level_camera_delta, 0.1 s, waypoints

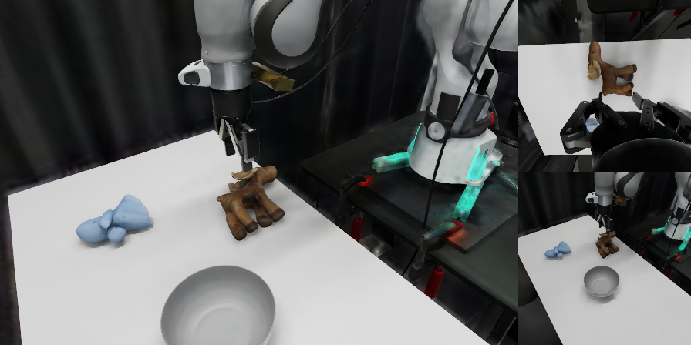R -59 378 605, 2 100 1, 52 0 -85, 71. Camera 519, -3 56 83, 100 5 0

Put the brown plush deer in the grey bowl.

R504519506500498501501
